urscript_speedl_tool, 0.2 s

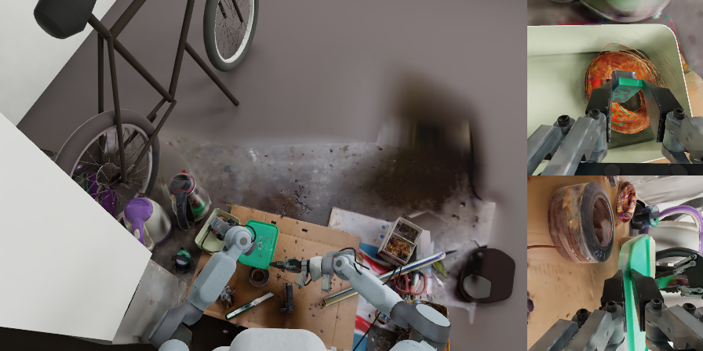R 19 1366 339, -94 31 13, -30 -95 9, 8. L -199 1355 504, -35 81 48, 57 -22 79, 26. Camera 1439, -1 88 48, 100 1 0

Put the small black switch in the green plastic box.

speedl(in_tool([0.000, 0.000, 0.000, 0.00, 0.00, 0.00]), a=5) # right
rq_move(255) # right
speedl(in_tool([0.006, -0.072, -0.015, -0.21, 0.01, -0.97]), a=5) # left
rq_move(255) # left
